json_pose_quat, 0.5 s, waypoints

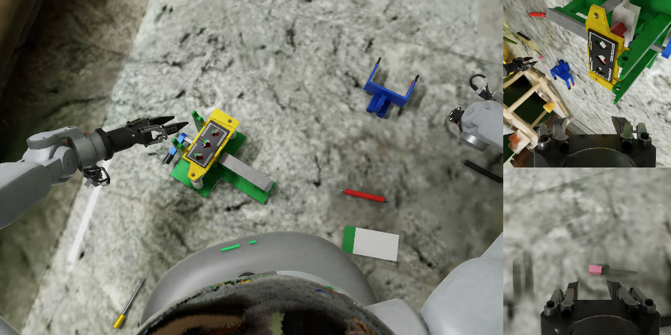R 415 -662 68, 28 -31 -91, -74 -67 0, 42. L 506 95 254, 28 -87 -41, 56 50 -66, 66. Camera 115 -5 1261, 24 -5 -97, -20 -98 0
{"right": {"position": [0.415, -0.662, 0.068], "rotation": [0.086, 0.894, -0.394, 0.196], "gripper": 0.042}, "left": {"position": [0.506, 0.095, 0.254], "rotation": [0.276, 0.185, 0.820, -0.466], "gripper": 0.066}}

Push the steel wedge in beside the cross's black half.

{"right": {"position": [0.421, -0.677, 0.052], "rotation": [0.121, 0.860, -0.440, 0.229]}, "left": {"position": [0.507, 0.094, 0.256], "rotation": [0.278, 0.186, 0.819, -0.467]}}
